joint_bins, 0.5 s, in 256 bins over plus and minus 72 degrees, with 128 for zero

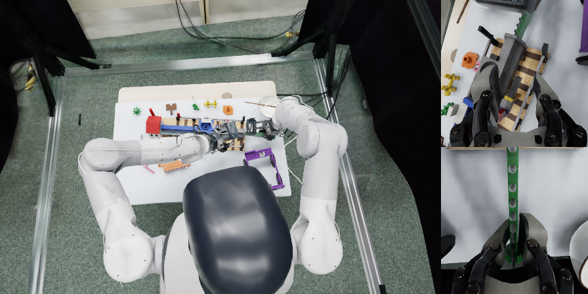R joints 20 -83 -90 -73 1 -39 -7, 483 -214 27, 1 26 -97, 99 -11 -1, 9. L joints 2 -65 32 -98 20 9 -8, 449 -51 108, 39 -67 -63, -92 -29 -27, 43. Camera 9 16 1235, 33 -2 -94, -5 -100 0

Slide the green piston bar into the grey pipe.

128 129 127 128 127 128 127 0 128 128 128 128 128 128 128 88
